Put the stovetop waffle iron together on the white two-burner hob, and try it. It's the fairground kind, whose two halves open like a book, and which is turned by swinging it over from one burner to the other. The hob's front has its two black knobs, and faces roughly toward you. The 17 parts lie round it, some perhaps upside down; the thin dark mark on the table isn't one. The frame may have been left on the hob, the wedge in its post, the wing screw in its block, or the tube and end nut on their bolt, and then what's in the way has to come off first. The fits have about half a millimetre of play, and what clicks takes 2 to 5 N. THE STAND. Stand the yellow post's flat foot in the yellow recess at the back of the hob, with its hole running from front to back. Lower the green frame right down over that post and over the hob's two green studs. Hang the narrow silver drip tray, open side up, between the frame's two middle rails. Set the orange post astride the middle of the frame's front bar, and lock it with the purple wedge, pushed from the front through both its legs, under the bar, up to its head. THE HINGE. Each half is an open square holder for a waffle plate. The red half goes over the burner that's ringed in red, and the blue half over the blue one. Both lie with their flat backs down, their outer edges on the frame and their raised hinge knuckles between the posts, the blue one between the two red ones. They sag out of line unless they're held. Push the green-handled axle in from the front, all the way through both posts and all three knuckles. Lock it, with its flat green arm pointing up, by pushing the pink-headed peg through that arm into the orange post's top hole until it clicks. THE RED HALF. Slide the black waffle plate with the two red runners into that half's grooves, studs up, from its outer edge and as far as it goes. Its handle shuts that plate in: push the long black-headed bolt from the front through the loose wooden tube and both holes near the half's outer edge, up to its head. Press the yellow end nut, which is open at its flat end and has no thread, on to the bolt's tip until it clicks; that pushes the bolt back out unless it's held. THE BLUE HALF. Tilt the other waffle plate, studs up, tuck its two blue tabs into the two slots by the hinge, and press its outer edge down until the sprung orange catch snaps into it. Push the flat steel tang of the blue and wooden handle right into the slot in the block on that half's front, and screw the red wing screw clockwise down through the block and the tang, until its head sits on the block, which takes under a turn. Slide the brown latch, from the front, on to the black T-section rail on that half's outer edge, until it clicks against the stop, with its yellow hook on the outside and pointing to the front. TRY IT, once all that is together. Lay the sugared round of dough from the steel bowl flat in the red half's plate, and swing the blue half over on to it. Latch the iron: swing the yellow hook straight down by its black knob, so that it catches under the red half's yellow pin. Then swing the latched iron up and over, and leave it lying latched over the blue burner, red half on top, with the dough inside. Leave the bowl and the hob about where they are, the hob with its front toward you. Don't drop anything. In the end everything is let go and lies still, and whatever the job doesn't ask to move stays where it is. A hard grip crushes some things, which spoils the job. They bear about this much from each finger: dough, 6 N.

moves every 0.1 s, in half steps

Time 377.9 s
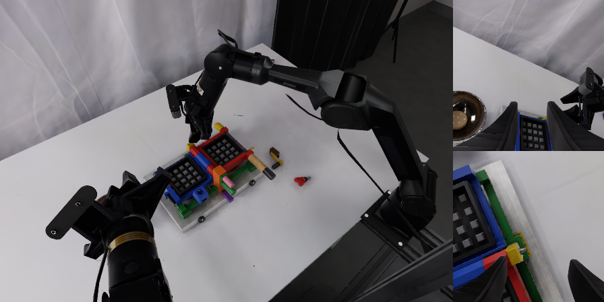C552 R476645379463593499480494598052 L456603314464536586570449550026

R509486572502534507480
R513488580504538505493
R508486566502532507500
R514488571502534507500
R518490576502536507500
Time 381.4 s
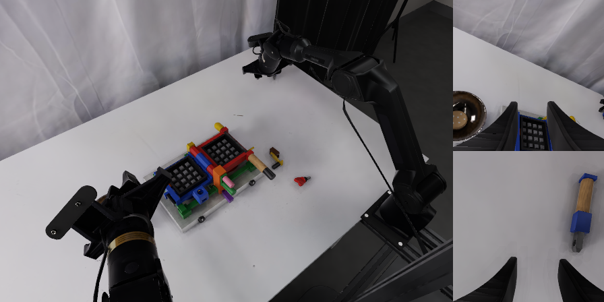C552 R531662459495586551598493521039 L456603314464536586570449550026

R544492541509524512500
R540490537507520510500
R527488528507516508500
R522488524505512506500
R517486520506510505500
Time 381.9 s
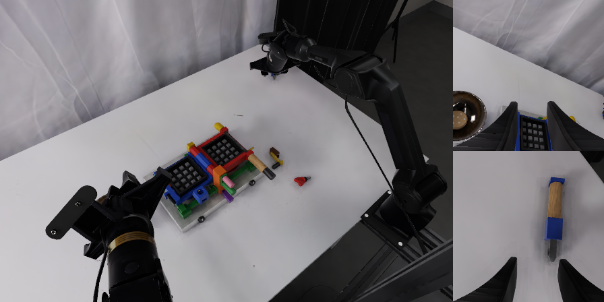C552 R539664464499584554600497507039 L456603314464536586570449550026

R517486520506510505500
R517484520507510508500
R517486520507510508500
R518486519505508506500
R518484519506508505500
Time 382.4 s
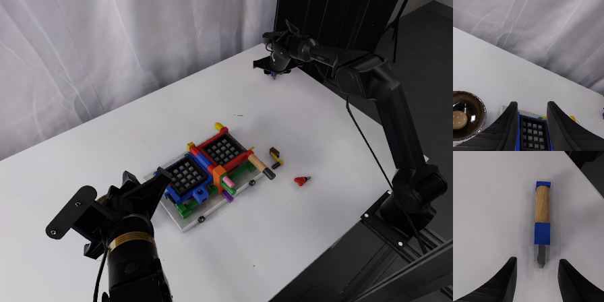C552 R542665466500583555600498502039 L456603314464536586570449550026

R511484516505506504500
R506484512505504504500
R502484511505502504500
R502480511505502504500
R502482511505502504500
R503482510505502504500
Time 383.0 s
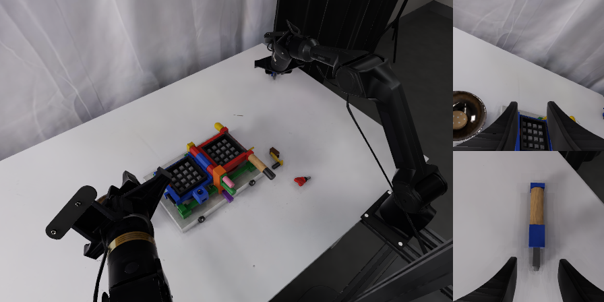C552 R543665467501583556600499500039 L456603314464536586570449550026

R501482508
R500484507
R498486506
R498486503
R499488502
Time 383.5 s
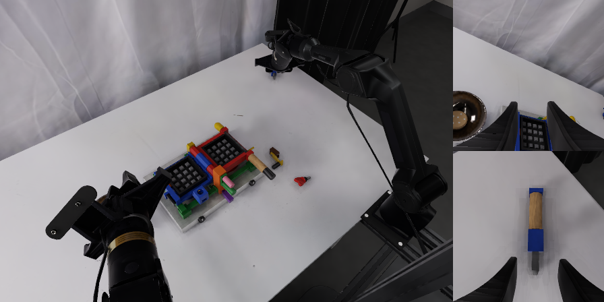C552 R543664468501582557600500500039 L456603314464536586570449550026

R499492502
R500494500
hold
hold
hold
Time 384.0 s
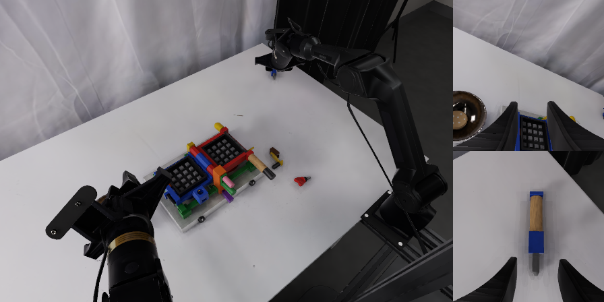C552 R543663468500582558600500500039 L456603314464536586570449550026

hold
R500516510
R498526519500498500500
R499528522
R500536517
